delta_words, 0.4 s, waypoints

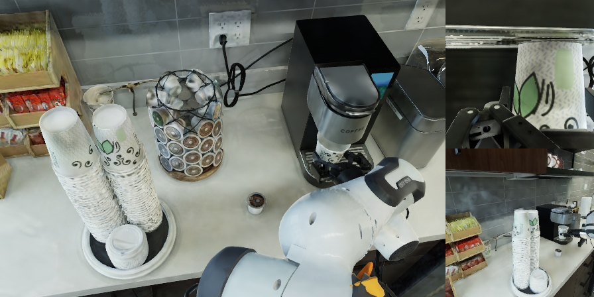R 294 770 610, -21 25 95, -98 0 -22, 79. Camera 865, 0 78 63, 100 0 0

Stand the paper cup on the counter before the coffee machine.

R right 3 up 36 near 19 tipaway 0 close 1
